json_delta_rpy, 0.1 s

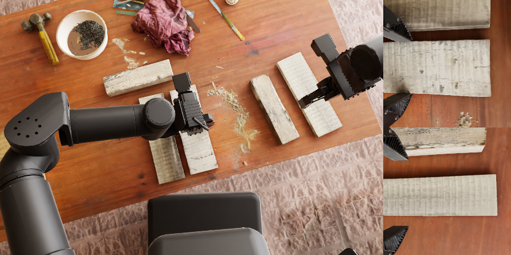R 452 -354 63, 0 -1 -100, 41 -91 0, 108. L 368 37 4, 0 0 -100, 25 -97 -1, 89. Camera 207 0 945, 17 4 -98, 1 -100 -4

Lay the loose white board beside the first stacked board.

{"left": {"position": {"x": 0.4, "y": -0.1, "z": 0.7}, "grip": 0.50}}
